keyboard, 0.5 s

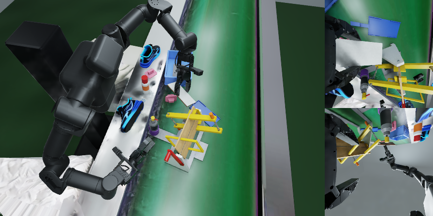R -49 948 396, 65 -23 72, -10 -97 -23, 108. L 122 1052 740, -5 84 -53, -70 -41 -59, 89. Camera 1197, -1 86 52, 100 1 0

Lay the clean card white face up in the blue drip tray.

L> d47 f39 w3 i4 q1 l8 x41
